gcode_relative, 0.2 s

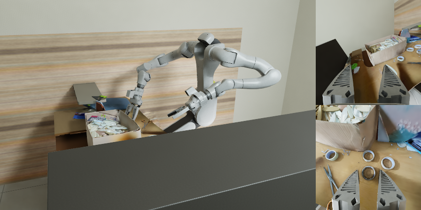R 503 -189 24, 41 19 -89, 42 -91 0, 77. L 352 260 194, 91 -1 -42, -15 -95 -29, 118. Camera 955 1686 830, -32 -88 -34, -94 34 0

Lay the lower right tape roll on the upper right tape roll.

T1 G91 G1 X0.0 Y0.0 Z0.0 A0.0 B0.0 C0.0 S71.0
